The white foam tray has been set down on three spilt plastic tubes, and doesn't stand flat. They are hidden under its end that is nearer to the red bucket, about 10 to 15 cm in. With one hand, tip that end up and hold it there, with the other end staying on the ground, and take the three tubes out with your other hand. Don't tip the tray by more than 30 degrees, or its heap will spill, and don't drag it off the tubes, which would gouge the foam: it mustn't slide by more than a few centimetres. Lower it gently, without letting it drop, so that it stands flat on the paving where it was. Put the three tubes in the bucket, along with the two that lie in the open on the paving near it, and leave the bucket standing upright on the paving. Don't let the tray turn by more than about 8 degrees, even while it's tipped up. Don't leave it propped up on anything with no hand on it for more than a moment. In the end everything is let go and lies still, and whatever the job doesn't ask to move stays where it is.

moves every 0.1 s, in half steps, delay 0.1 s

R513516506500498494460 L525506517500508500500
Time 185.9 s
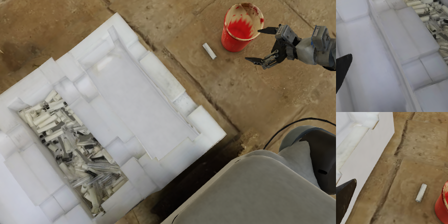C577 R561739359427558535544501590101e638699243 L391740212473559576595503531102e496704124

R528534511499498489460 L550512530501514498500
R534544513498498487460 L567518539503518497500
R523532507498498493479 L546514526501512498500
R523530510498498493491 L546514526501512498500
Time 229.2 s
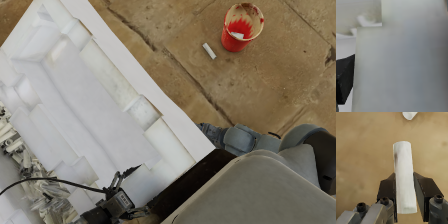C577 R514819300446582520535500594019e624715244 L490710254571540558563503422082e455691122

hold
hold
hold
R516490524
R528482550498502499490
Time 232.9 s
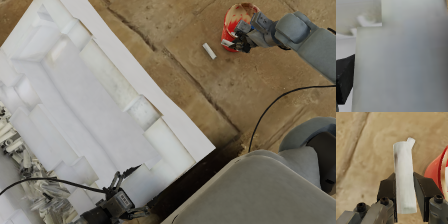C577 R557789380456587522545501589019e639689294 L490710254571540558563503422082e455691122

R538488569500504497490
R526492546e496474536
R526496546e493472536
R532500554500502497490
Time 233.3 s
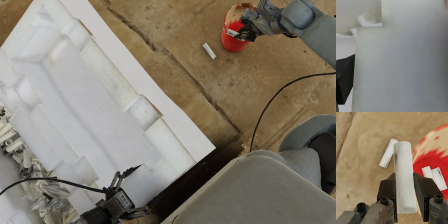C577 R562787390457588522547501588019e637686301 L490710254571540558563503422082e455691122

R541494569
R526496546
R528506548500504494490
R528516553497502495490e469508539
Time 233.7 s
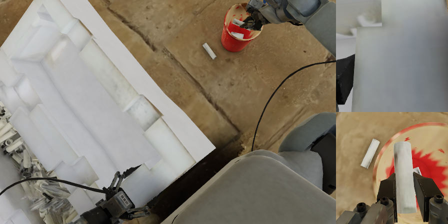C577 R568786400459588522548500588019e634685307 L490710254571540558563503422082e455691122

R524512552e471506533
R518538531498504493490
R507562516495502490490
R495566503494500492490
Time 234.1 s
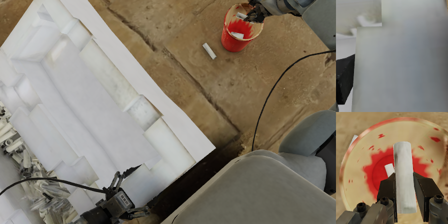C577 R572792408463591521549500587019e628688313 L490710254571540558563503422082e455691122

R496562505495502493490
R496566505497502492490
R494572500494500492490
R493570502494500492490
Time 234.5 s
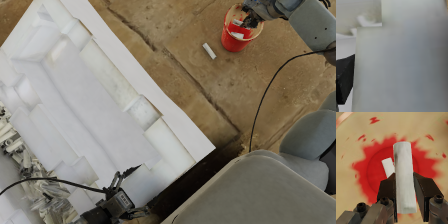C577 R572805409469593518549500587019e618696316 L490710254571540558563503422082e455691122

R495570506495502490490
R496570502495500493490
R496540499497500497518
R504514501498502499518
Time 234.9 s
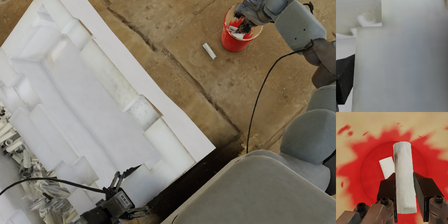C577 R570818409473595514548500588019e608702320 L490710254571540558563503422082e455691122

R502500504500502500516
R499500502500500500506
hold
hold
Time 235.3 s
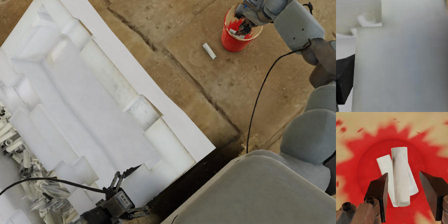C577 R571819409474595514549500587036e607702320 L490710254571540558563503422082e455691122

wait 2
R500458497503500505500
R504416495506500511500
R511390502511498512500
R504390498510498513500
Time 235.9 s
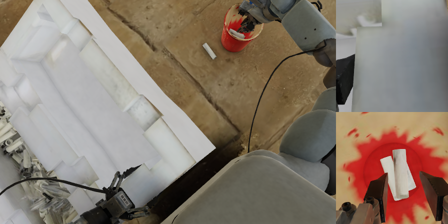C577 R572808409469594517550500587036e616697317 L490710254571540558563503422082e455691122

R501394493507498514500
R505392494508498512500
R503436497506498505500
R500482497
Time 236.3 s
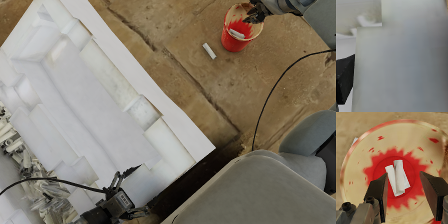C577 R573789409461589522550501587036e629686312 L490710254571540558563503422082e455691122

R497502495
R501502496
R500502497
hold
